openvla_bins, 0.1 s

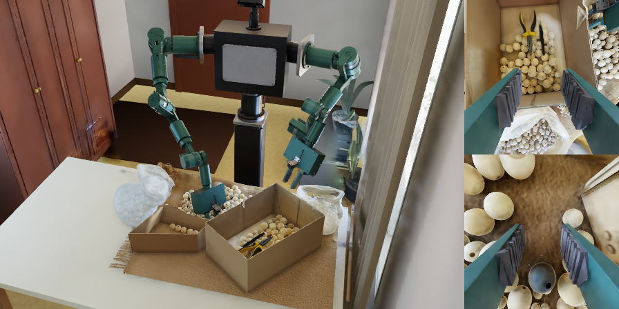R -80 294 1889, 14 95 26, -70 28 -66, 36. L 225 108 1740, -40 87 29, -55 -48 69, 40. Camera 1335, 0 -83 -56

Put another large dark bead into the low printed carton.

127 127 128 128 128 128 111 128 128 128 128 128 128 128
